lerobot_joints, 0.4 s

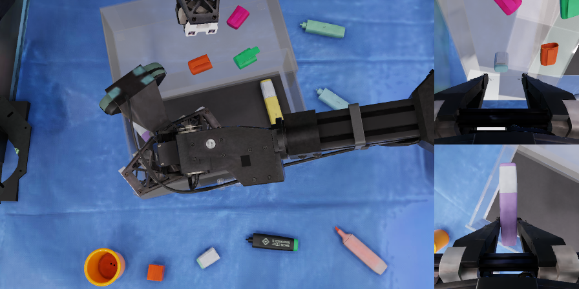R joints 5 37 -23 -15 61 61, -17 110 119, 21 32 -92, 66 -75 -10, 22. L joints 27 26 -16 3 92 14, 208 78 152, -4 22 -98, -98 -22 -1, 47. Camera -166 1 782, 23 3 -97, 1 -100 -3
{"right_j1.pos": 5.0, "right_j2.pos": 37.2, "right_j3.pos": -23.4, "right_j4.pos": -15.5, "right_j5.pos": 61.4, "right_j6.pos": 61.4, "right_grip.pos": 32, "left_j1.pos": 27.0, "left_j2.pos": 25.6, "left_j3.pos": -16.0, "left_j4.pos": 2.6, "left_j5.pos": 91.7, "left_j6.pos": 14.1, "left_grip.pos": 68}

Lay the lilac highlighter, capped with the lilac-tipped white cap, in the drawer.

{"right_j1.pos": 5.3, "right_j2.pos": 42.3, "right_j3.pos": -26.9, "right_j4.pos": -16.1, "right_j5.pos": 62.1, "right_j6.pos": 81.0, "right_grip.pos": 0, "left_j1.pos": 27.8, "left_j2.pos": 28.5, "left_j3.pos": -20.2, "left_j4.pos": 3.2, "left_j5.pos": 96.0, "left_j6.pos": 14.5, "left_grip.pos": 69}
